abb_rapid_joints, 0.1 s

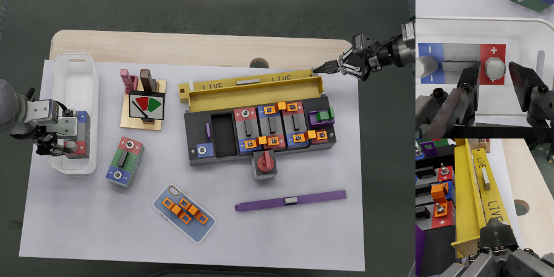R joints -164 -57 87 28 86 30 -84, 586 -190 103, -6 85 -52, 100 7 -1, 0. L joints 112 28 -48 -98 -41 6 46, 391 364 88, 1 -25 -97, -100 -7 0, 32. Camera 108 43 1230, 26 1 -97, 4 -100 0
T_ROB_R: MoveAbsJ [-163.6,-57.0,87.3,28.0,86.4,30.5,-84.1], vmax, fine, tool0;
T_ROB_R: g_MoveTo 0.0;
T_ROB_L: MoveAbsJ [112.4,28.4,-47.9,-98.0,-41.2,5.6,45.8], vmax, fine, tool0;
T_ROB_L: g_MoveTo 31.5;

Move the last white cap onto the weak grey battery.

T_ROB_L: MoveAbsJ [111.3,28.2,-47.6,-98.3,-41.1,6.1,46.7], vmax, fine, tool0;
T_ROB_L: g_MoveTo 32.5;
